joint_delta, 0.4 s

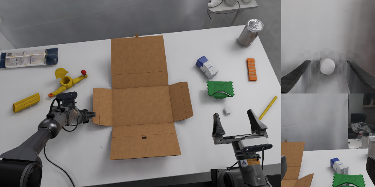R joints 15 -1 -1 4 6 -2, 188 -299 233, 100 0 4, 0 -100 -6, 105. L joints -11 95 -47 5 29 -18, 322 247 31, 29 1 -96, 3 -100 0, 43. Camera -2 3 875, 43 -3 -90, -12 -99 -3

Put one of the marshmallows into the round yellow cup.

L500520512513464493499
